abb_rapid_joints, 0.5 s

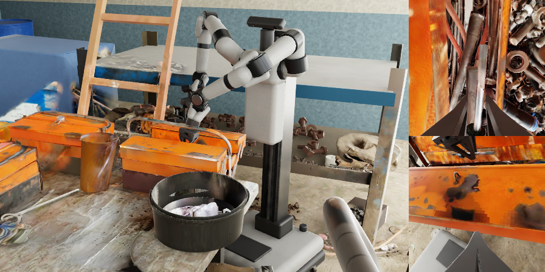R joints -39 122 -107 -121 52 -48 -27, 158 -291 228, 67 55 -49, 52 -83 -22, 0. L joints -79 -1 -97 -83 90 43 15, 361 -136 162, 19 -22 -96, -94 -33 -11, 18. Camera 1678 1152 887, -70 -63 -34, -67 75 0
T_ROB_R: MoveAbsJ [-38.7,122.1,-107.1,-121.1,52.0,-47.8,-26.9], vmax, fine, tool0;
T_ROB_R: g_MoveTo 0.0;
T_ROB_L: MoveAbsJ [-79.4,-1.0,-96.5,-83.1,90.1,42.9,15.1], vmax, fine, tool0;
T_ROB_L: g_MoveTo 18.4;

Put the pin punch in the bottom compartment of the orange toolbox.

T_ROB_L: MoveAbsJ [-74.6,-7.7,-103.4,-73.0,88.3,37.1,12.1], vmax, fine, tool0;
T_ROB_L: g_MoveTo 0.0;
